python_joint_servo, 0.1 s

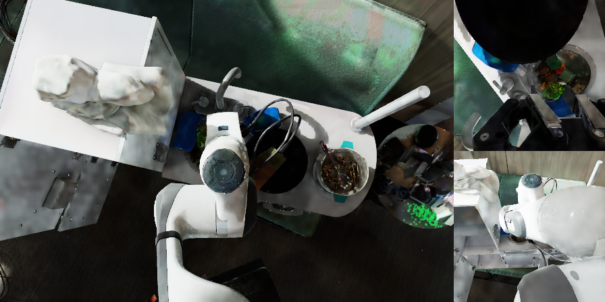R joints -56 10 31 -127 -9 153 -49, 568 -259 144, 29 -12 -95, -45 86 -24, 47. Camera 406 -201 1051, 16 -6 -99, -33 -95 0
arm.servo_j([-0.970, 0.169, 0.539, -2.208, -0.160, 2.673, -0.852])
arm.gripper.move(0.047)

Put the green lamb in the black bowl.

arm.servo_j([-0.896, 0.245, 0.514, -2.203, -0.285, 2.739, -0.736])
arm.gripper.move(0.053)
